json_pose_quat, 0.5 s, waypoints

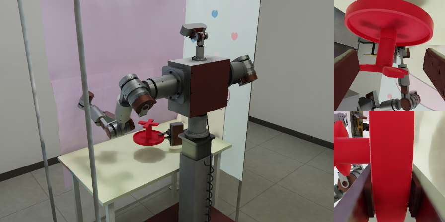R 337 -3 119, 37 93 0, 0 0 -100, 20. L 446 177 204, -49 -72 -49, 86 -48 -15, 61. Camera -1038 1079 935, 72 -60 -34, -64 -77 0
{"right": {"position": [0.337, -0.003, 0.119], "rotation": [0.695, -0.693, 0.132, -0.135], "gripper": 0.020}, "left": {"position": [0.446, 0.177, 0.204], "rotation": [0.197, 0.724, 0.470, -0.465], "gripper": 0.061}}

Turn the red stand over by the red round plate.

{"right": {"position": [0.338, -0.002, 0.121], "rotation": [0.698, -0.691, 0.133, -0.135], "gripper": 0.000}, "left": {"position": [0.428, 0.191, 0.148], "rotation": [0.008, 0.342, 0.684, -0.644], "gripper": 0.060}}
